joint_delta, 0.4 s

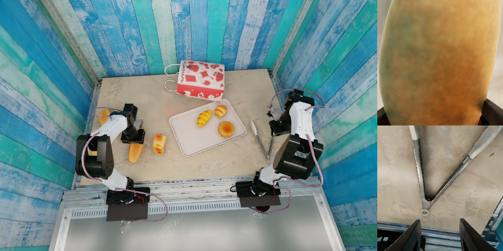R joints -25 84 69 -76 0 -37, 219 -404 136, -1 0 -100, 22 -98 -1, 34. L joints -6 91 54 -53 0 0, 259 275 48, 2 0 -100, -11 -99 0, 58. Camera -190 11 980, 49 -1 -87, -5 -100 -2

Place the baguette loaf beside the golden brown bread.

R500500500500500500501 L502509480514502491459
